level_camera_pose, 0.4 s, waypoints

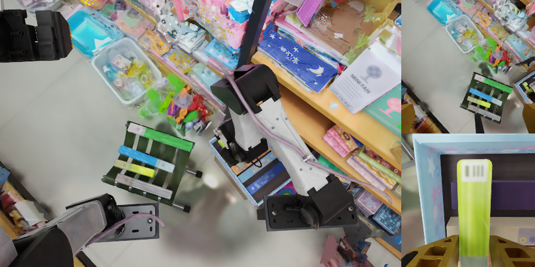R 110 996 225, -12 98 17, 81 0 59, 24. L -266 378 262, -4 85 52, 100 1 6, 93. Camera 704, 0 96 28, 100 0 0
R527749306488598517581500559024 L434594315496585552600501506093

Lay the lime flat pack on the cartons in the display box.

R527750306487598516581501559019 L434595316496585552600501506094
